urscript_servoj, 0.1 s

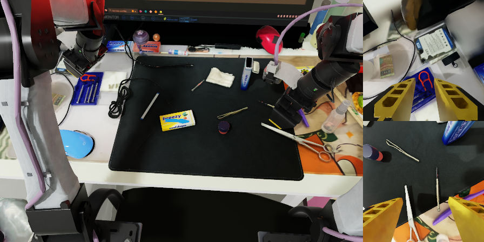R joints -5 101 60 -42 -21 -63, 322 -193 42, 13 34 -93, 86 -51 -6, 83. L joints 7 121 84 -35 -28 -53, 446 351 48, 23 50 -83, 90 -43 -1, 34. Camera -81 3 544, 57 8 -81, 8 -100 -4
servoj([-0.0954, 1.7650, 1.0396, -0.7382, -0.3580, -1.0983]) # right
rq_move(30) # right
servoj([0.1182, 2.1123, 1.4734, -0.6027, -0.4930, -0.9246]) # left
rq_move(163) # left

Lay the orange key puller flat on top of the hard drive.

servoj([-0.1184, 1.7731, 1.0825, -0.7158, -0.3914, -1.1288]) # right
rq_move(27) # right
servoj([0.1185, 2.1084, 1.4690, -0.6030, -0.4892, -0.9239]) # left
